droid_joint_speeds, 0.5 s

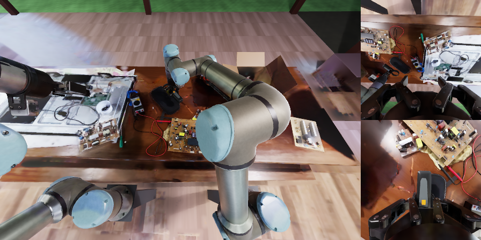R joints 111 -52 71 -110 -90 -18, 639 54 113, 0 0 -100, -63 78 0, 43. L joints 73 -127 113 -104 -82 -16, 372 392 425, 47 0 -88, -2 100 -1, 88. Camera 75 2 775, 48 1 -88, 1 -100 -1

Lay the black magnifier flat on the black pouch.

[0.10, 0.16, -0.13, -0.02, 0.00, 0.09, 0.96, 0.00, 0.00, 0.00, 0.00, 0.00, 0.00, 0.00]
